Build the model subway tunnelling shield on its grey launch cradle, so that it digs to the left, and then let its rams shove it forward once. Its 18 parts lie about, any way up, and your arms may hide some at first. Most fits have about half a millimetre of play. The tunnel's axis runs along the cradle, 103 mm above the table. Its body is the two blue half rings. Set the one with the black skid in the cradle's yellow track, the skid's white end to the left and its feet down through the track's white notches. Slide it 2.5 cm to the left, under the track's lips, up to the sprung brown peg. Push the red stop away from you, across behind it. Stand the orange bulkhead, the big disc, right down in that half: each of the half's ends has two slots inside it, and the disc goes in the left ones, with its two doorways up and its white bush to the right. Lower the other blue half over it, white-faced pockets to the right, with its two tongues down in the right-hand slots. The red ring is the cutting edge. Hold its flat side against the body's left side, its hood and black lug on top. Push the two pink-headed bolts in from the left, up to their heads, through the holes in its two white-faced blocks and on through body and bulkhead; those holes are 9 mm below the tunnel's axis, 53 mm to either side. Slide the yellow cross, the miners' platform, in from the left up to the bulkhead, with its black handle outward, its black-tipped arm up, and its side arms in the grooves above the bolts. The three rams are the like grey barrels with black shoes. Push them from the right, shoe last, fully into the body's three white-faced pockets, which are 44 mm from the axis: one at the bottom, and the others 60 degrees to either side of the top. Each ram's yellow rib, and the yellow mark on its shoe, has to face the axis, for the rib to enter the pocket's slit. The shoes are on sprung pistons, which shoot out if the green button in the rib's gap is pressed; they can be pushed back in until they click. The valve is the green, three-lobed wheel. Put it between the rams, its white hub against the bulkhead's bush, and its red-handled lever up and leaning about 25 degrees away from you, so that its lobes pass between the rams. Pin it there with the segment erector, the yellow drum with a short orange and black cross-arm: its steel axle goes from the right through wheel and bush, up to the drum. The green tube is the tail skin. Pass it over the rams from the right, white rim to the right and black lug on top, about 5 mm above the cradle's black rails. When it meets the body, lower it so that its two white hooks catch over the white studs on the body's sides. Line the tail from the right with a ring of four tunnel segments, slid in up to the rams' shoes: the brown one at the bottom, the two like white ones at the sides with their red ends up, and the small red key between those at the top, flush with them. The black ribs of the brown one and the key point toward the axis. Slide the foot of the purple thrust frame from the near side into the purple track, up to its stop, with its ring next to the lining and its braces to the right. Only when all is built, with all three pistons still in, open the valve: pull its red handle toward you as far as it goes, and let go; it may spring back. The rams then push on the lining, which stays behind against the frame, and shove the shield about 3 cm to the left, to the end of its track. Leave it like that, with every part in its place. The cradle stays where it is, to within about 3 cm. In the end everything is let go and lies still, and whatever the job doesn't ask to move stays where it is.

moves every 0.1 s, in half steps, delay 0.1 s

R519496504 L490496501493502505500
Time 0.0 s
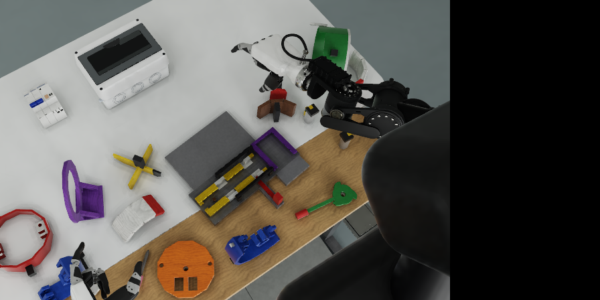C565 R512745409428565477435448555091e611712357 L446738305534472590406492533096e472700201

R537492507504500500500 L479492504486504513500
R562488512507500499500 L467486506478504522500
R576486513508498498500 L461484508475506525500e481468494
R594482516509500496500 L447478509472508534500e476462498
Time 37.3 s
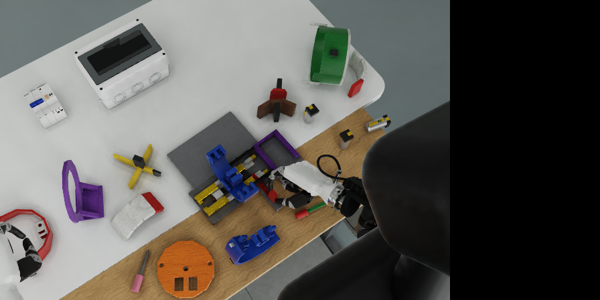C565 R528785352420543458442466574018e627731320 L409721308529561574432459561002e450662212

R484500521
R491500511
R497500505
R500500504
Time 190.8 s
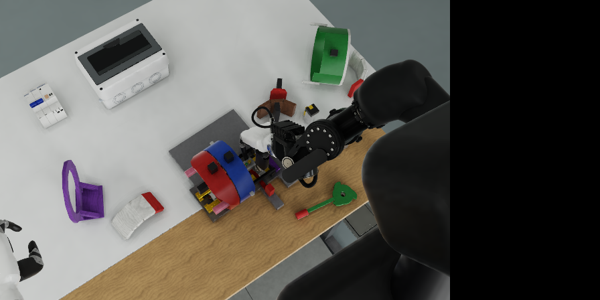C565 R515779369455575452436510576021e568677358 L409721309529561573433459561026e449659215

R503500504
R503502504
hold
hold
hold
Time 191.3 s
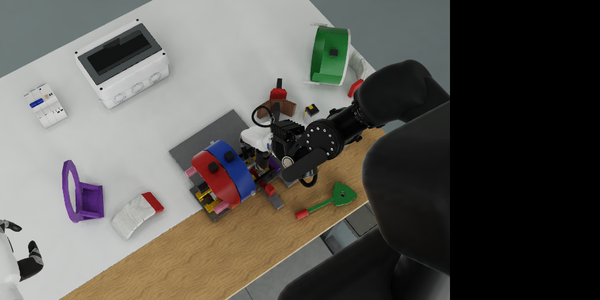C565 R515779370455575452436510576021e568677358 L409721309529561573433459561026e449659215

hold
hold
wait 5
R505500503
R509498508
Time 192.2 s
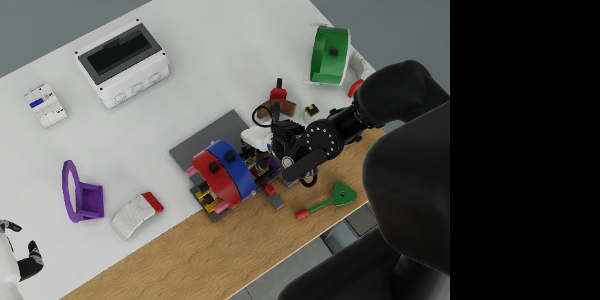C565 R515779370455575452436510576021e568677358 L409721309529561573433459561026e449659215

R515498511
R516498516
R509498512
R505498507
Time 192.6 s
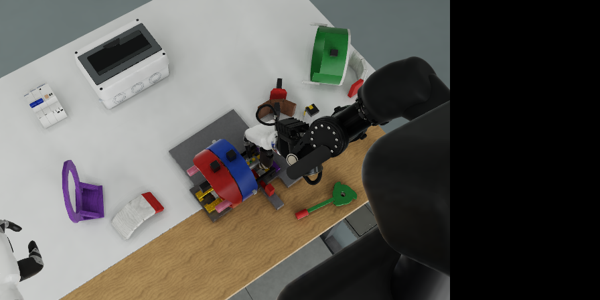C565 R518779371455575452436510576021e570677359 L409721309529561573433459561026e449659215

R503500504
R502498505
R502498505
R502498505
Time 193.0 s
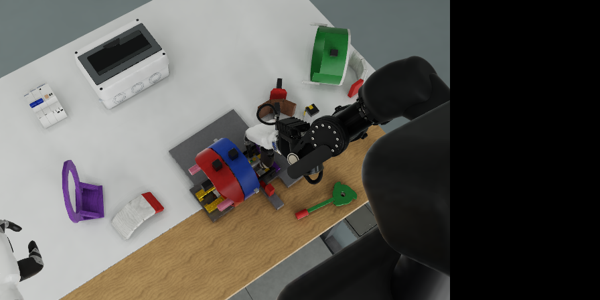C565 R518779371455575452436510576021e570677359 L409721309529561573433459561026e449659215

hold
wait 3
R501498498
R501496498
R498496495
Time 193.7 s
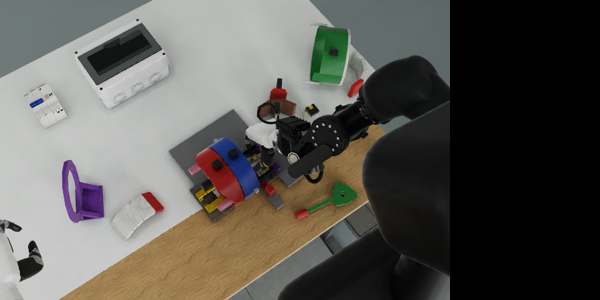C565 R518779372455575452436510576021e570676359 L409721309529561573433459561026e449659215

R494498494
R490500490
R488500489
R490500490
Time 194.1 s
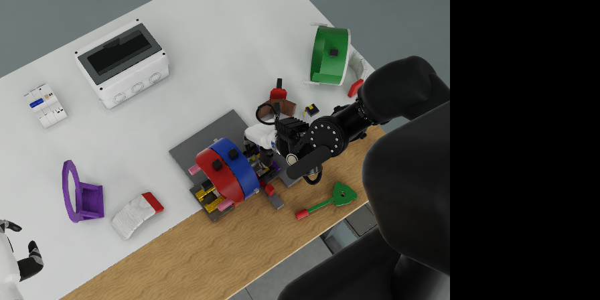C565 R517778371455576452436510576021e569676359 L409721309529561573433459561026e449659215

R488500489
R488498489
R488498489
R490498490
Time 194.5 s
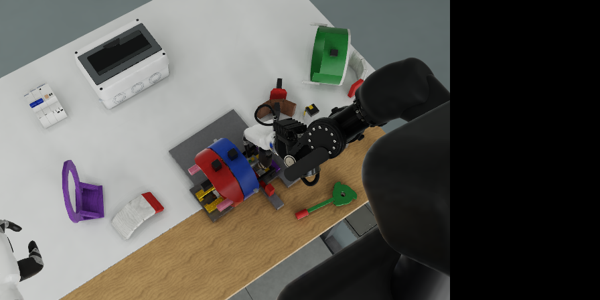C565 R517779371455576453437510577021e568676358 L409721309529561573433459561026e449659215

R491500491
R491500491
R493500492
R493500492
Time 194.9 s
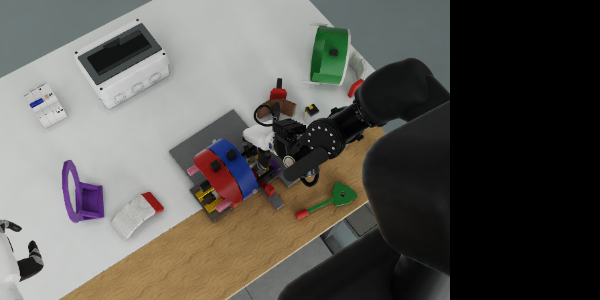C565 R516778370455576453436510577021e568676358 L409721309529561573433459561026e449659215

R494500494
R496500495
hold
hold
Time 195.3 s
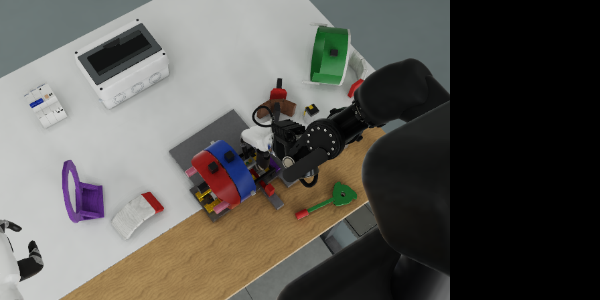C565 R515778369455575452436510576021e568676358 L409721309529561573433459561026e449659215

R503500502
R504500505
R504500505
R504500505
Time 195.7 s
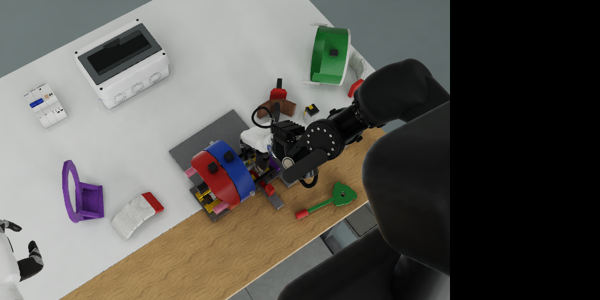C565 R515778369455575452435510576021e568676358 L409721309529561573433459561026e449659215

R504500505
R503500504
hold
hold
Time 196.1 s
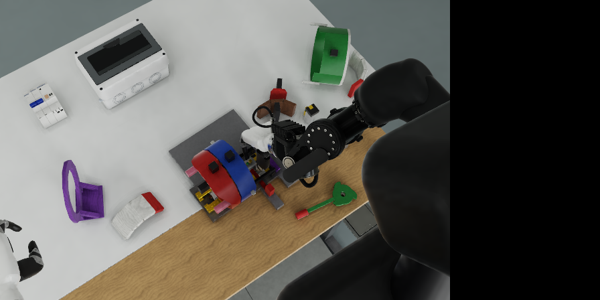C565 R516778369455575452436510576021e568676358 L409721309529561573433459561026e449659215

hold
hold
R504500505
R511500509
R515500511
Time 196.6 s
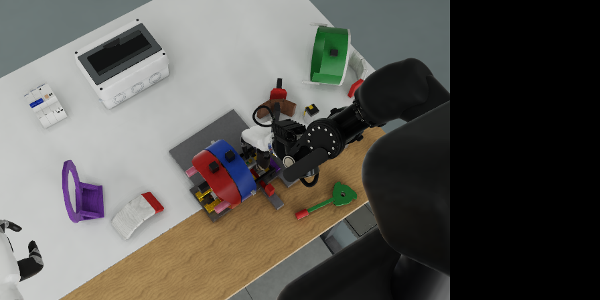C565 R516778370455575452436510576021e568676358 L409721309529561573433459561026e449659215

R515500511
R515500511
R516500512
R516500512
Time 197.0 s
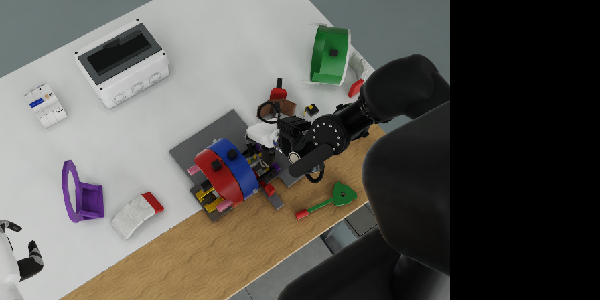C565 R519778372455575452436510576021e570676360 L409721309529561573433459561026e449659215

R516500512
R516500512
R516500512
R509500508
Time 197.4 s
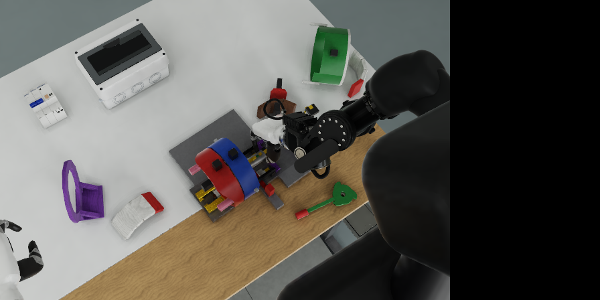C565 R522778374455575452436510576021e573675361 L409721309529561573433459561026e449659215

R503500502
hold
hold
R492502493
R484504488
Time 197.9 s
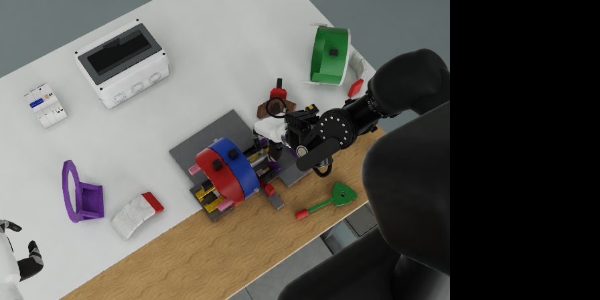C565 R522778375455575452436510576021e573675361 L409721309529561573433459561026e449659215

R478504483501498498490
R477504480
R482504483
R488502489
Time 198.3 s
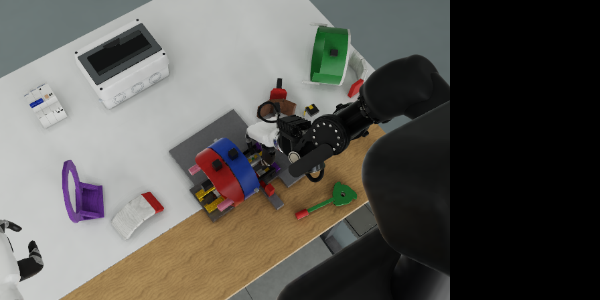C565 R518779372456576452435510576021e570676359 L409721309529561573433459561026e449659215

R491502491
R491502491
R491502491
R489502487
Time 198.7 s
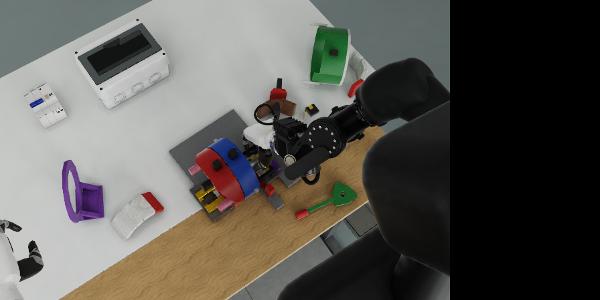C565 R517779371456577453436510576021e568676358 L409721309529561573433459561026e449659215

R489500487
R491500488
R492500489
R494500490
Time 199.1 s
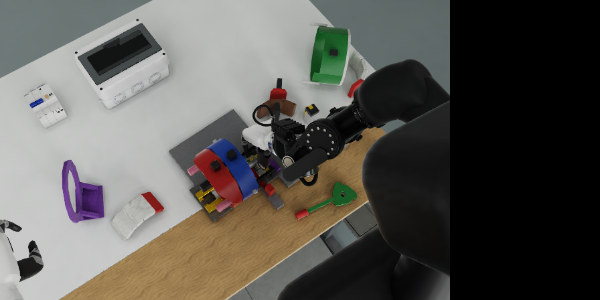C565 R516779371456577453436510576021e568677358 L409721309529561573433459561026e449659215

R495500493
R497502494
R497502494
R497500496
